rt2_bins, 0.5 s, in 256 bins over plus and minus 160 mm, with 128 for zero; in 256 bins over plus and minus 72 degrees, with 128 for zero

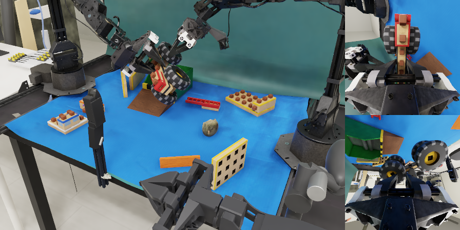R 33 3 233, -29 56 -78, -91 -40 5, 24. L -20 23 190, 38 -66 -64, -31 56 -77, 31. Camera -777 -448 546, 75 42 -51, 49 -87 0

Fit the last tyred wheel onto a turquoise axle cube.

0 128 133 120 128 131 131 255 128 128 128 128 128 128 255
